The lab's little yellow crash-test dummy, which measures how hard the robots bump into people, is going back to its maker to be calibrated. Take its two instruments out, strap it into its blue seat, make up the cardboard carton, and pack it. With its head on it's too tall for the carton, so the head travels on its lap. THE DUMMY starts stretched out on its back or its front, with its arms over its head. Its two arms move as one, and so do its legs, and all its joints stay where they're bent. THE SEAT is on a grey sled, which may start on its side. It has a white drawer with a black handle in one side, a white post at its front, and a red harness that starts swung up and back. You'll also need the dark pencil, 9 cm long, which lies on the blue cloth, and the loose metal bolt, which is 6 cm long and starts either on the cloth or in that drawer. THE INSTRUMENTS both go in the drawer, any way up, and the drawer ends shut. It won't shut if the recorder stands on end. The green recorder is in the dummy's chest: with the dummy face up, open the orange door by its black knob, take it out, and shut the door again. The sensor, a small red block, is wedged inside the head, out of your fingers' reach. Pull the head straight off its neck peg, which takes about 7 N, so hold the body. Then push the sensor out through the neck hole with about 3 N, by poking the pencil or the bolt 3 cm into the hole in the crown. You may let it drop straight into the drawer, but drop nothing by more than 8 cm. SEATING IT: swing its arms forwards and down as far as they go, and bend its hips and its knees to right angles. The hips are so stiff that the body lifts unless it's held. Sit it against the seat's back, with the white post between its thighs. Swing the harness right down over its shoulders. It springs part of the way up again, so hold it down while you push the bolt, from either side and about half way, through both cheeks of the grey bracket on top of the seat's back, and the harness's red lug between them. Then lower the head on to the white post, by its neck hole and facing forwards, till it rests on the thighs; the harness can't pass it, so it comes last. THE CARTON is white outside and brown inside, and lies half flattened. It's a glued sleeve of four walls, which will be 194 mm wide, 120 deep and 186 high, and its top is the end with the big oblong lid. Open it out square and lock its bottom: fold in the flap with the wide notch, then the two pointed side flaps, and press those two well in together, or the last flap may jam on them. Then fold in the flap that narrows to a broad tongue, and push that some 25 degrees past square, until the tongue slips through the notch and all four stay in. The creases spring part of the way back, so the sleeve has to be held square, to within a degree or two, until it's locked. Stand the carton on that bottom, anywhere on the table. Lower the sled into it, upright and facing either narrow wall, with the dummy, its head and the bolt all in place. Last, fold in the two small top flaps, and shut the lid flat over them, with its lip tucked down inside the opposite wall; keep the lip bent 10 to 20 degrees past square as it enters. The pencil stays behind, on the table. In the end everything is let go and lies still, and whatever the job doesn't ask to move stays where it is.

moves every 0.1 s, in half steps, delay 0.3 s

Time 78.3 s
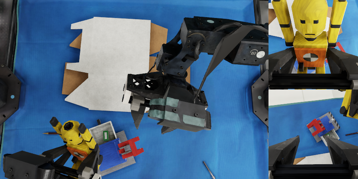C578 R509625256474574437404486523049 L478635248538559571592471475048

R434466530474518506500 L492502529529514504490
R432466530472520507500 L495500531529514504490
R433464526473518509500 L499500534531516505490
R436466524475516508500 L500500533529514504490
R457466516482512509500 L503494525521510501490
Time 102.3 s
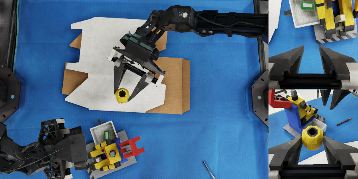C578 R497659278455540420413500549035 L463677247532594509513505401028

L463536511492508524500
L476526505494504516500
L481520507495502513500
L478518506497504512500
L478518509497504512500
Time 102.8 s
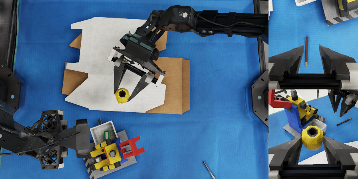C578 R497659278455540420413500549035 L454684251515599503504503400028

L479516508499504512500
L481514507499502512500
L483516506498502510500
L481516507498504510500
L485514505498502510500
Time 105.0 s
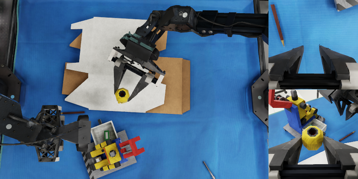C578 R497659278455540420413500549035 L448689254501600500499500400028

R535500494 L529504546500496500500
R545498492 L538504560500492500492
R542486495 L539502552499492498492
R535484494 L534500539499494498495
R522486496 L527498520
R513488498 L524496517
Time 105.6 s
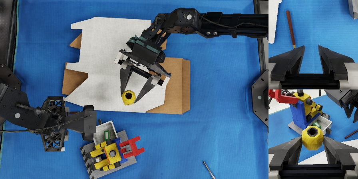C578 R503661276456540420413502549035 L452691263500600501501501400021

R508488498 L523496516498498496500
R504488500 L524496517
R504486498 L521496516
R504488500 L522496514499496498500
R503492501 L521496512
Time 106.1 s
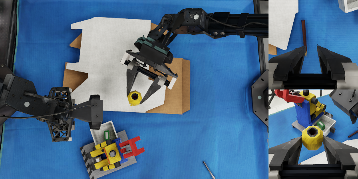C578 R505661276456540420413502549035 L455691268500600501503501400020

R502496499 L521496512
L519496511
L517494507
L512494503
L511494499
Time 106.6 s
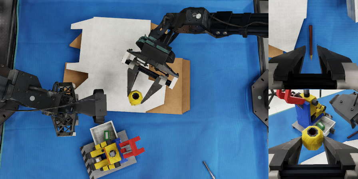C578 R506659276455540420413501549035 L457691271500600501504501400020

L509496500
L511494499
L509496500
L504498500
hold
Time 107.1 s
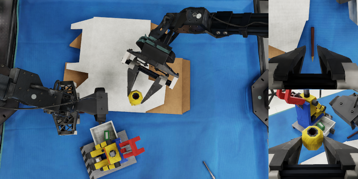C578 R506659276455540420413500549035 L458691272500600501504501400020

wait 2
L502512499499500498493
L499524498500500500493
L496526497
L493526499
L493524499
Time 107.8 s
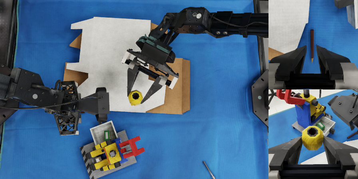C578 R506659276455539420413500549035 L460692271501600500504500400015

L490524498
L488516499
L488516499
L487520500
L486520498
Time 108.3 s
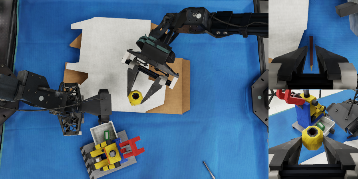C578 R506659276455539420413500549035 L461696271502600500504500400013

L486514498
L488508499
L487506500
L488504499
L488504499
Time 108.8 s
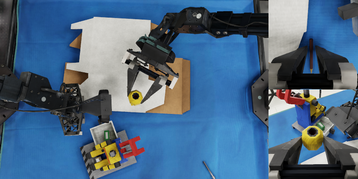C578 R506659276455539420413500549035 L461698271502600500504500400013

L488504499
L492502497
L493502499
L490504498
L490504498
L493504499
L493502499501500502486
L493502499500500500486
L493502499500500500495
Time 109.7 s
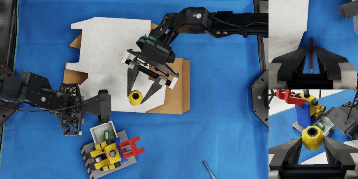C578 R506659276455539420413500549035 L460698271502600500504500400013

L495502498500500500495
L492504497499500503495
L492502497
L492504497
L493502499
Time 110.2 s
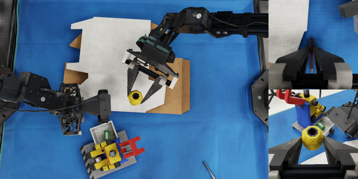C578 R506659276455539420413500549035 L460698271502600500504500400005

L493504499
L492484497
L493468499
L497454495
L502448490497502495495
R491502495 L507460463489504486496
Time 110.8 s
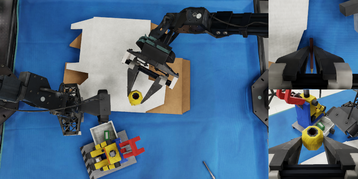C578 R506659276455539420413500549035 L459697271500600500505500400005

R484508490 L506470439479504475496
R475512485 L503480428475506467496
R470516479 L501482428476506465495
R468522475 L505482437479508461495
R468524475 L509480445483508460495
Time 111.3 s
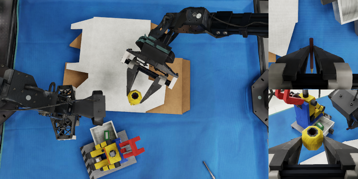C578 R504659276454540421413499550035 L459690264512599490503490401005

R469524477 L515476457486506458495
R470524479499500498490 L517474465488506457496
R470522479 L518470473492508455496
R472522478 L521468479493506454496
R473526477501500497490 L522462481496506455496
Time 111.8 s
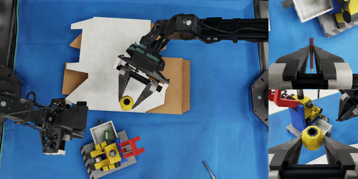C578 R499662272454540421413498549035 L462685252539589477493478403005

R473526477 L523460482496506455496
R472524478 L526454485498504454496
R474524479 L526450485498504454496
R474526479501500497490 L527444487498500454496
R474524479 L526444490499500456496
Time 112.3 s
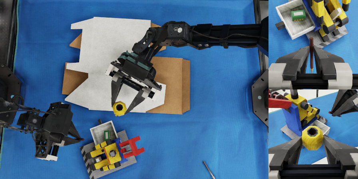C578 R494665269454541421413497549035 L467677249566570472482479404005

R474528479 L525438492501498455496
R473526477 L525436497501496455496
R473528477498502496490 L523434498501494455495
R473526475 L524432499501490455496
R469526473 L522436505501486457496
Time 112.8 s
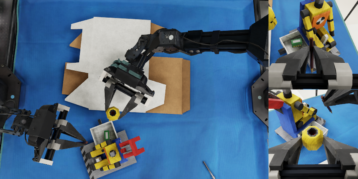C578 R490669266454542422413497549035 L473666247584547473478484404005

R469524473499502498490 L519442507503486461495
R478518477 L512462506503490474496
R477518476 L509468509505486478496
R474518475497502499490 L511468510505484478495
R474516473 L511466508504486476496
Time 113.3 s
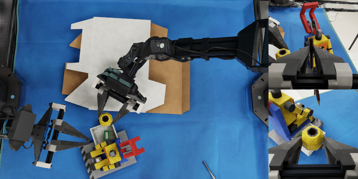C578 R484673262453542423414497551035 L477651249597518482483492402005

R478514473496502500490 L510472506504486480496
R480512476 L507480505504488485496
R483514479 L504486503504490489496
R483510479496502500490 L504488505505490491496
R483510479 L504488505504492489496
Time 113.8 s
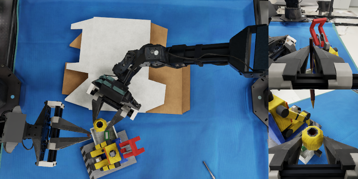C578 R480675259452541423415497552035 L479647252600505494494496400005

R484508477 L506488504504492489496
R487510482 L504490500503494492496
R491508486 L502492495
R495506489 L501494493
R496508491 L501496493
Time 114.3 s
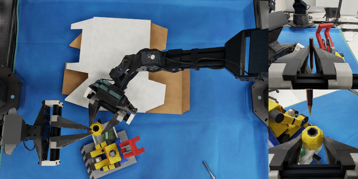C578 R478675256451540423415497553035 L479645254600500501501499400005

R498508492 L503496492
R497504493 L503496492
R497502495 L501496493
L500498496
hold
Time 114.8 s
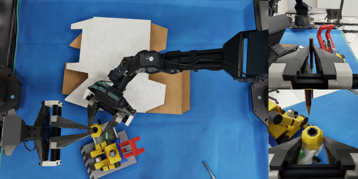C578 R477676255451540423415498553035 L480645254600499502502499400005

hold
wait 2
R502500495 L500510500
R503500492 L500522500
R505500487 L498530501
R507500483 L497534504
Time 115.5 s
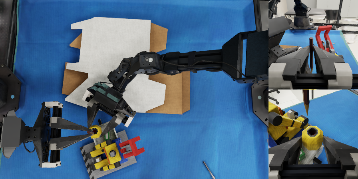C578 R477676255451540422415498553035 L480645253600498501501500400005

R507500488 L495524504
R506498495 L495516504
R506496499 L496518506
R505496502 L495524507
R505498502 L495528507
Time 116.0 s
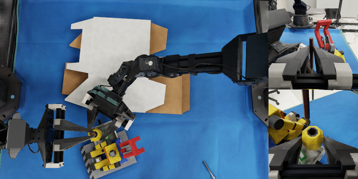C578 R477677252451540422415499553035 L480649253600498501501500400005

R505494502 L495532507
R504494500 L495534507
R502494499 L493534508
R499492503 L493536508
R498488501 L493538508
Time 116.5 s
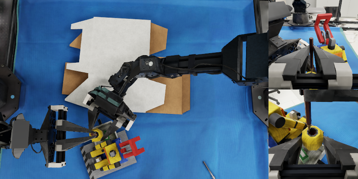C578 R478678252452540422415499553035 L480654252600498501501499400005

R498490501 L494538505
R497488504 L495538507
R496488502 L495528507
R497496504 L496510506
L496502506
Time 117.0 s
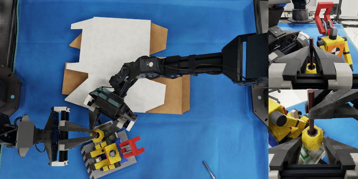C578 R478677252452540422415499552035 L480662253600498501501500400005

L496502506
L498480505
L498460505
L496448506
L496450506
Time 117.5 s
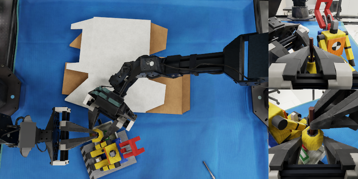C578 R478676252451540422415498552035 L480663253600498501501500400005

L497462508
L495478509
L495482509
L495486507
L497484508
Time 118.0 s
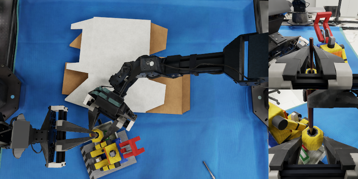C578 R478676252451540422415498552035 L480653252600498501501499400005

L497484508
L496484506
L496484506
L498488505
L499494507
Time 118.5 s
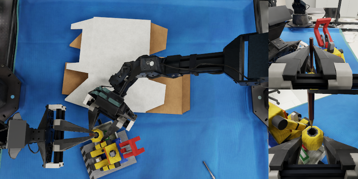C578 R478676252451540422415498552035 L480649253600498501501499400005

L498498505
L498500505
L497500504
L500498504
hold
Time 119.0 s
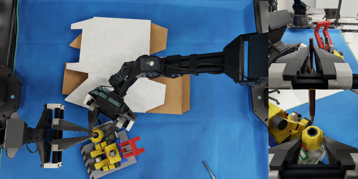C578 R478676252451540422415498552035 L480648253600498501501499400005

L500502504
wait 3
R510480520 L493500486499514507496
R521460539500502500490 L486500467499528516496
R513436549504512500490 L482504462501532520496
R498416547509520500490 L481510465504530518496
R492416535509520500490 L482514471504524518496
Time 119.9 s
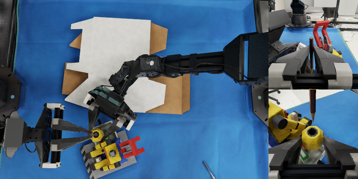C578 R479675254452540422415498552035 L479647251600502494494498400005

R495418513510520502490 L483520475507522519496
R499414503510524502490 L482526477508522521496
R500410496510524502490 L483528479510522520496
R508412471508522503490 L481534480510520522496
R515416457506522504490 L482536482509516522496
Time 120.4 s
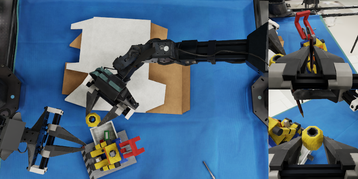C578 R477661263441544433423495564035 L475650244596515476476499403005

R519422451504522505490 L481538485509516522496
R527432440502522504490 L483540488510514524496
R531442436499522503490 L484542490511512523496
R535448434497522504490 L485542492512512525496
R542460431495522503490 L487538491511512523496
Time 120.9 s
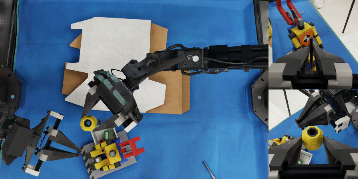C578 R478642257427545448438491578035 L470658241587535464461503408005

R549474427494522501490 L489536492510510526496
R550484429493522499490 L491534491510508524496
R554502432490522498490 L489538492510506526496
R556516437490524498490 L489538492510508526496
R555528444491524495490 L490534494512508525496
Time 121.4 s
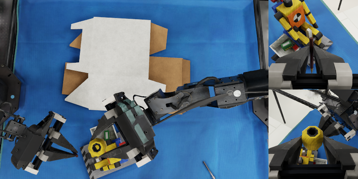C578 R486634242419543460454495588035 L466668240574555462452504412005

R554540452491524495490 L490532494511506523496
R554552460492526493490 L489532492512506525496
R555558467494526492490 L489530492510506526496
R553566477495526494490 L488530493510506526496
R552568484497524495490 L488526493510506526496
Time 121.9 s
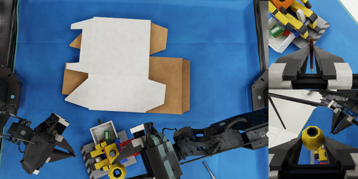C578 R497640230414542472471503596035 L461677239560572464446502416005

R554584483498522492490 L488524493512506525496
R555594485503520492490 L488522493512506525496
R550596494505520493490 L485522492512506525496
R546592504508522494490 L484520490512506525496
R546594509509520496490 L483520493514506524496
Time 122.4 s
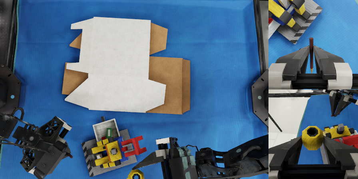C578 R508651226411544487491511599035 L457684239542585469442499419005

R549592510510518497490 L482516491514508524496
R550590511513516498490 L480514492514510524496
R552586515516514501490 L480514494516508523496
R552586519517514503490 L480512496517508521496
R552584521515514504490 L482510495519508520496
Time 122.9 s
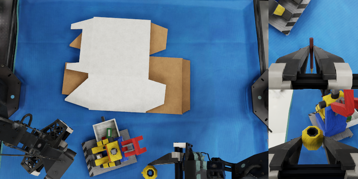C578 R516666227412547501507510599035 L452689240525594477439497421005

R553580523516510506490 L485508501519508517496
R549570523517506507490 L487506504519506515496
R544560521519502507490 L491504504517504512496
R537550518516500506490 L494502501513504509496
R531542514513500505490 L496502497511504508496
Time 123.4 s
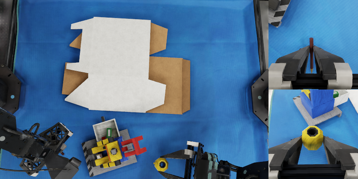C578 R526681231411544515519505598035 L448692242509599490434498425005

R522528509512498501490 L499508494506502504496
R515518508509496500490 L500514491
R512514507507496501490 L502516490
R512514506506496499490 L502512490
R510514506508496498490 L500512491
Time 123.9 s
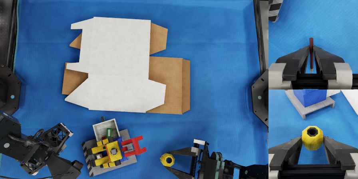C578 R531688233411540520522501597035 L446694244502600499433501426005

R511512504508496498490 L498514492
R508508503506496499490 L497516495
R504504500 L497516495
R503504501 L496512495
L494506496
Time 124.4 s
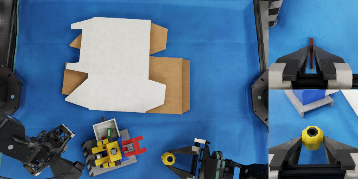C578 R532689234410540520521499598035 L447696243503600498432501426005

L496504495
L493504495
L496502495
L496502495
L496502497
L498500496
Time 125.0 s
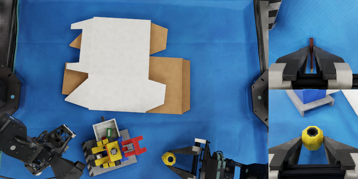C578 R532689234410539520520498598035 L447698243503600498432501426005

hold
hold
hold
hold
hold
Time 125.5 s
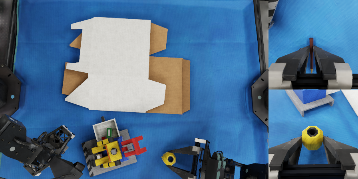C578 R532689234410539520520498598035 L446698243502600499433501426005

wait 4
R500506500
R499510498
R500516500
R500516500
R499516498
R499516498
R496516497
R500500500
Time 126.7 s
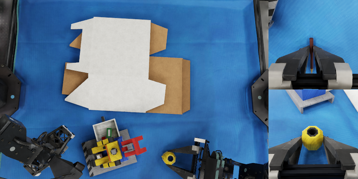C578 R532693235410540520520497598035 L446698243502600499433501426005

R500500500500500500490
R500498500
hold
R500500500500500500516 L500500500500500500518
R500500500499500498516 L500502500500500500518
R500500500499500498514 L500500500500500500513
hold
